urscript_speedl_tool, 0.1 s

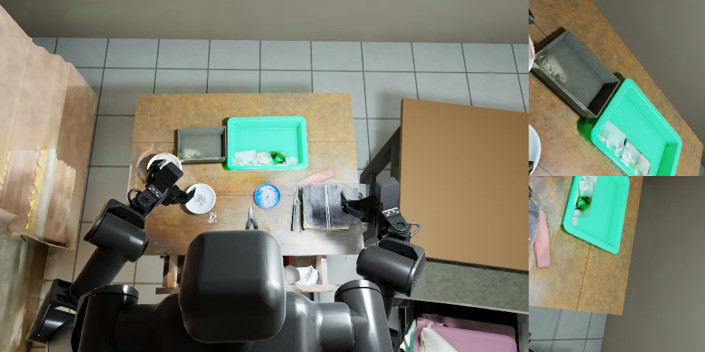R 274 1055 300, -25 59 77, 96 3 28, 107. L -230 1098 348, 36 66 66, 72 25 -65, 107. Camera 1259, 1 95 30, 100 -1 0

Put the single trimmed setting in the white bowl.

speedl(in_tool([0.000, 0.000, 0.000, 0.00, 0.00, 0.00]), a=5) # right
rq_move(0) # right
speedl(in_tool([-0.013, 0.129, 0.024, -0.65, -0.55, 0.83]), a=5) # left
rq_move(65) # left
